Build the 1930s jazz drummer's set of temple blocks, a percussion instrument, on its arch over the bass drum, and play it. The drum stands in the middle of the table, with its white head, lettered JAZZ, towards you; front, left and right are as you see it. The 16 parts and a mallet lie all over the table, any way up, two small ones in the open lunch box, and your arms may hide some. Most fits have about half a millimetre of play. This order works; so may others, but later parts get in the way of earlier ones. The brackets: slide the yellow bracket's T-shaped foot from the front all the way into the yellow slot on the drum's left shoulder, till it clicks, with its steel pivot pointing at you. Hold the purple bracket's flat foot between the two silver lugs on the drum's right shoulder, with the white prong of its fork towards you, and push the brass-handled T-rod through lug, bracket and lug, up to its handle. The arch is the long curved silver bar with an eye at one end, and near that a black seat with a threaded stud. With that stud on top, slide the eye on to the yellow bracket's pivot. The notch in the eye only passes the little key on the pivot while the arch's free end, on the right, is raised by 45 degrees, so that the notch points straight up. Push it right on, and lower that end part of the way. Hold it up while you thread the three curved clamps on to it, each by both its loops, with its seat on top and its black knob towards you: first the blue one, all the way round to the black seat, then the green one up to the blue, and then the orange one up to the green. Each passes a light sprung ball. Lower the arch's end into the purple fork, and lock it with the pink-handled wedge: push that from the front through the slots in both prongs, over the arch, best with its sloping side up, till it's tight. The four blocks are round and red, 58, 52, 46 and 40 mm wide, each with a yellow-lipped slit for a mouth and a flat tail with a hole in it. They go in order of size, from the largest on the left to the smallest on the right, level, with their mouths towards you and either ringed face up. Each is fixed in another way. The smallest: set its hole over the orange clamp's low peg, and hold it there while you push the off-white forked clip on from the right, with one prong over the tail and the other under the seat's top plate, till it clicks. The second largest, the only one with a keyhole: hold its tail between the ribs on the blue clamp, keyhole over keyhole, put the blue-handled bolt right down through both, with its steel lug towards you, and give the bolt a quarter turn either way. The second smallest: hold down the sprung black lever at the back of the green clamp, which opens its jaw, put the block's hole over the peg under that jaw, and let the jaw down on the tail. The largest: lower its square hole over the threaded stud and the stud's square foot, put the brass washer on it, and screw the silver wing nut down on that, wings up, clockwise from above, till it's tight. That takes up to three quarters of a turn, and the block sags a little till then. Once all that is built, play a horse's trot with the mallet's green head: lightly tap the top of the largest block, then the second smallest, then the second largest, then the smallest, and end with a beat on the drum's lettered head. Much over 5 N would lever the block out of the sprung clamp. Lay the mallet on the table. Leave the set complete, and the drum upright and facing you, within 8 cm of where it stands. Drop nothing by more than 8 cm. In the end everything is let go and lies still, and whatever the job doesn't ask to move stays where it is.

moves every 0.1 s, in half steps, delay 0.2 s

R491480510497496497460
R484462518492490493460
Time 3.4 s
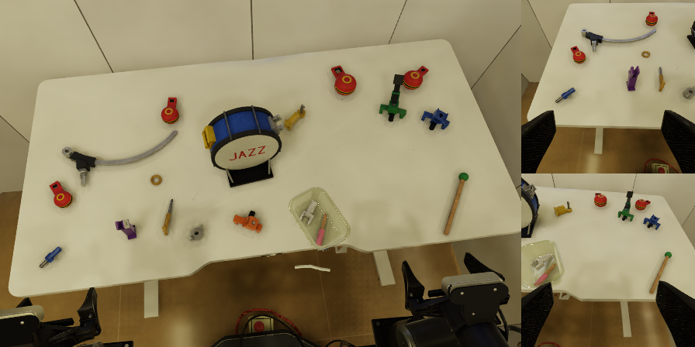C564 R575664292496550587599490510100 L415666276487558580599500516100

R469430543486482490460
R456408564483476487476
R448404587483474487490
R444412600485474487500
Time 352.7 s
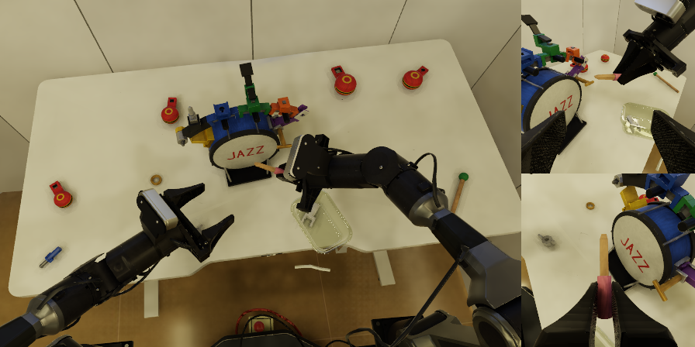C564 R510669335433567533534488593012 L481660317574522564567482428080

R523512529469534520490 L492496506459482476500
R523510529467532520490 L494496507462482474500
R523510529467532520490 L498496508462482474500
R523510529469532520490 L501496511463482477500
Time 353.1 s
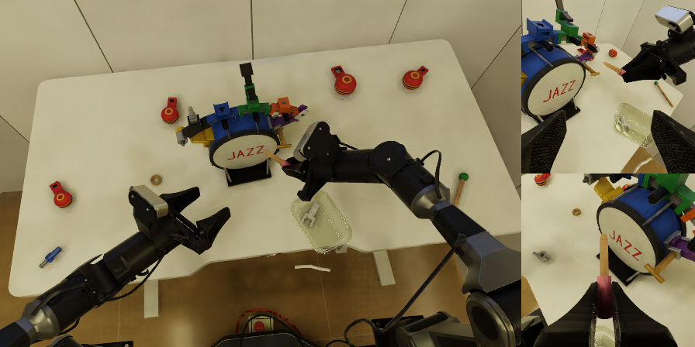C564 R513672340433566534552509585012 L478661318569527567571457444080

R523506529472530519490 L525498530463482477500
R521504529474530518490 L544500548465484477500
R517502521480522513490 L549504547473488484500
R515498521484520512490 L552508550475490485500
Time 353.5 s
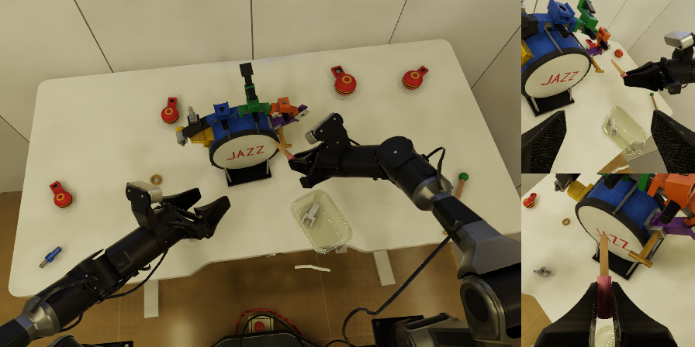C564 R516674344433565535564529571012 L481660322566532568569438462080

R514498523484520512490 L557510554477490485500
R516498525484520512490 L566510561475490485500
R513496520489514509490 L550508544482494489500
R513494520491514510490 L550508544482494491500
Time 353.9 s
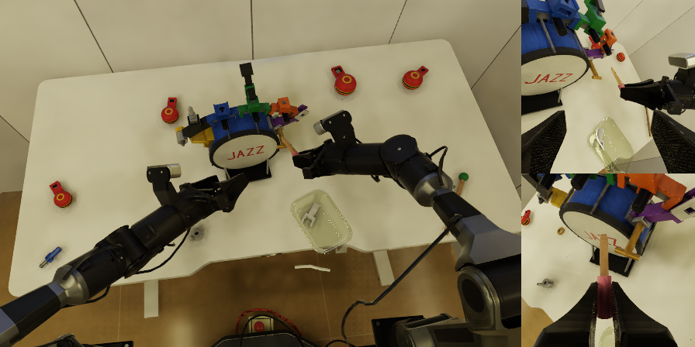C564 R518676347433565535570541559012 L489662331564535568564427476080

R512494522488516511490 L557508548479492488500
R514494523486518513490 L562508551477492487500
R511492520489514509490 L551510540482494491500
R512494522488516511490 L542510533484494491500
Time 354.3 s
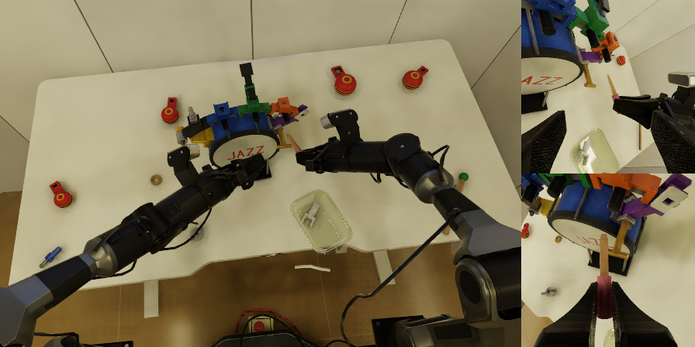C564 R520677349433565536573549548012 L497662339563537568560421488080

R514494525488518511490 L540510528487496494500
R514496525487518511490 L536508525487496494500
R513492520491514510490 L528506518491498495500
R512492522491514510490 L521506508
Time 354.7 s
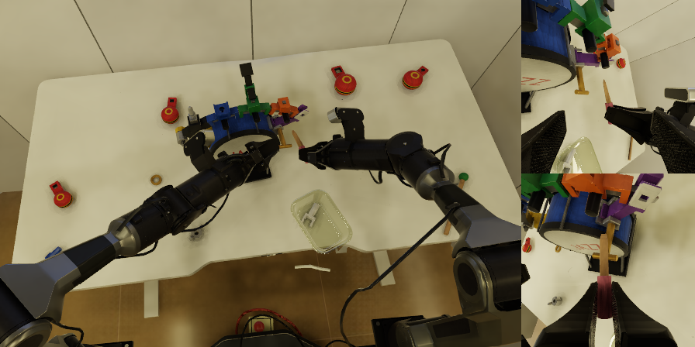C564 R522678351433564537574557535012 L503663345562539568556417497080

R512492522491514510490 L514506502
R512494524489516509490 L511504499
R510494522491514508490 L511504499
R510492524494512507490 L511504499
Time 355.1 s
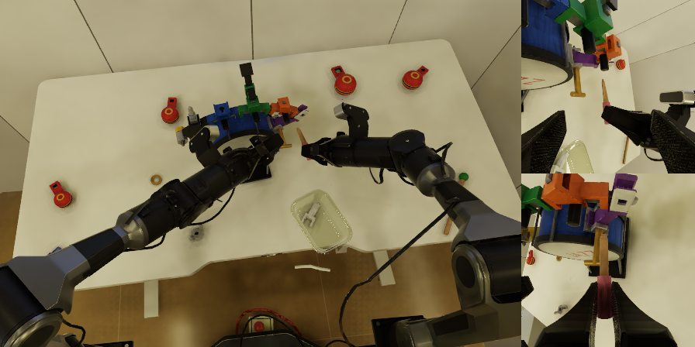C564 R523679354433564538574563524012 L504664346562540568554416500080

R507490525496508505490 L511504499
R507490525499506504490 L509504498
R507490521 L509504498
R505490512 L509504498
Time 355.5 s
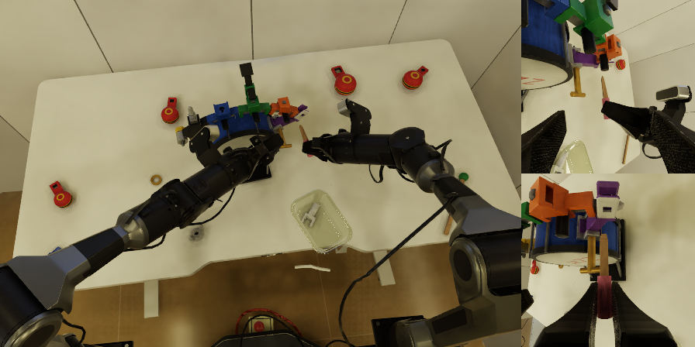C564 R524679356433564538573566517012 L504664346562540568554416500080

R504488509 L509502498
R504488509 L509504498
R504488509 L509504498
R504488507 L509502498
R504488507 L509502498
R504488507 L509504498
R504488507 L509504498
R504488507 L509502498
R504490507 L509502498
R503494505 L509502498
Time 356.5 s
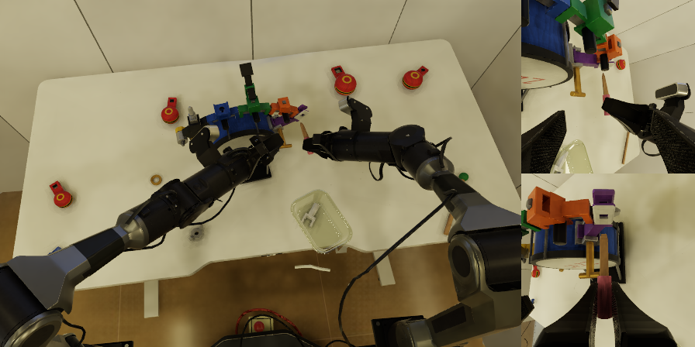C564 R524679358433564539573567516012 L504664346562540568553415500080

L509502498
L509502498
L509504498
L507504498
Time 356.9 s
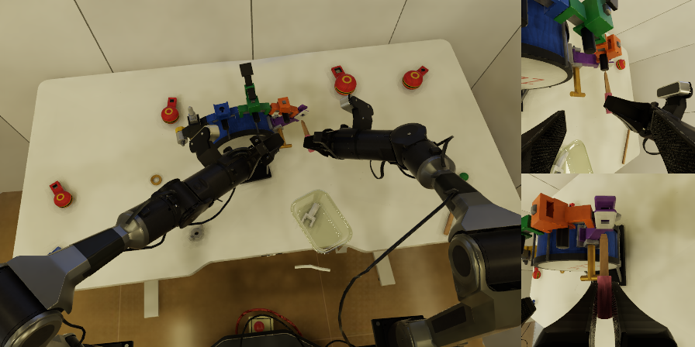C564 R524678358433563539573567516012 L504664346562540567554416500080

L504502499
hold
hold
hold
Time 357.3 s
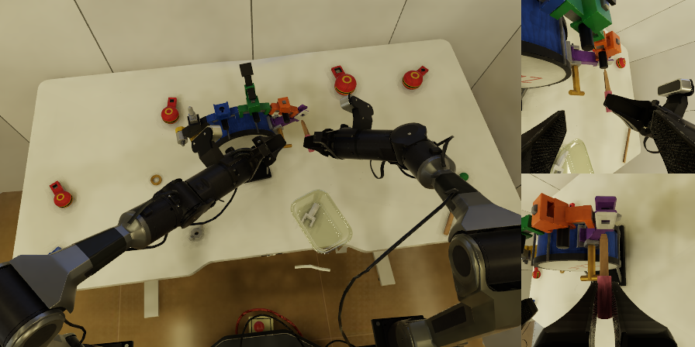C564 R524678358433563539573567517012 L505664346563540567554416500080

hold
R501498504497500503490
R503498511494498505490
R504498514492498506490
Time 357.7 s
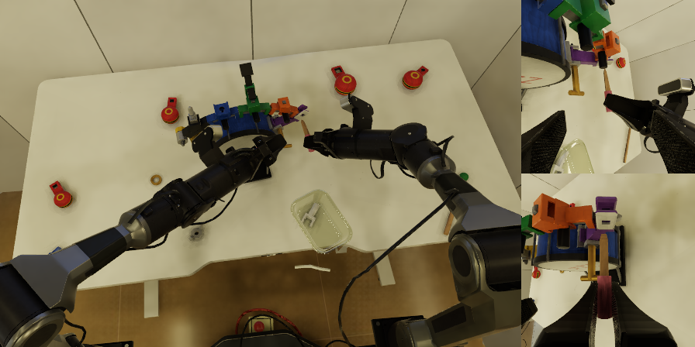C564 R524678358433563539572567517012 L505664346563540567555416499080

R504502509493500504490
R501504502493500502490
R501504498
R501504498
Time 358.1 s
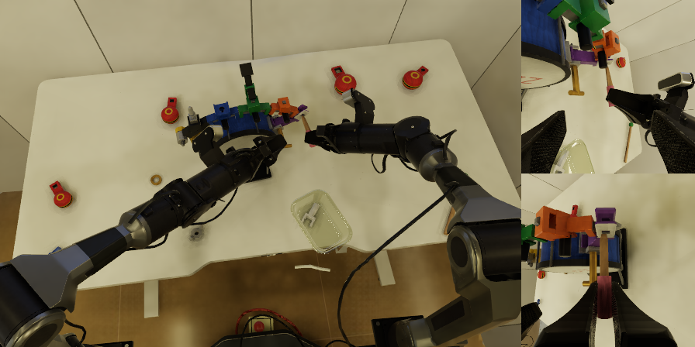C564 R525677360431562537570569516012 L505664346563540567555416499080

R501504498
R501504498
hold
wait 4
R498502506
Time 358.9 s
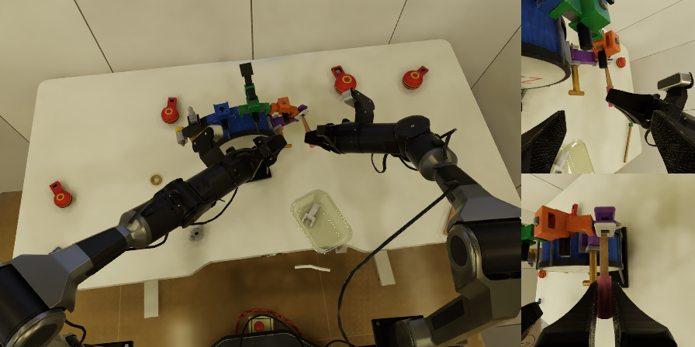C564 R525677360431562536570569515012 L505664346563540567555416499080

R499502512
R497500516
R496500515500498500490
R497500510
